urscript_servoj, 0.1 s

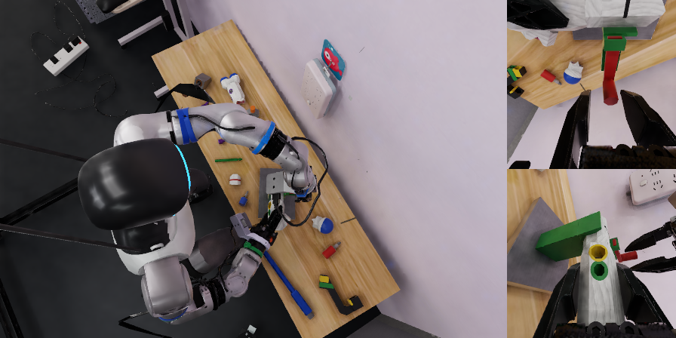R joints 5 -10 6 11 -74 -37 -5, 253 -29 106, 71 67 -19, 37 -13 92, 35. L joints -99 10 -104 48 34 -45 -31, 339 -12 148, 23 -10 -97, 35 94 -1, 34. Camera 148 -161 1067, 8 26 -96, 95 -30 0
servoj([0.0867, -0.1744, 0.1022, 0.1881, -1.2898, -0.6504, -0.0883]) # right
rq_move(143) # right
servoj([-1.7271, 0.1780, -1.8128, 0.8435, 0.5959, -0.7790, -0.5458]) # left
rq_move(146) # left

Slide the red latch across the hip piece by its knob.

rq_move(255) # right
servoj([-1.7129, 0.1605, -1.8290, 0.8862, 0.6153, -0.7933, -0.5211]) # left
rq_move(162) # left
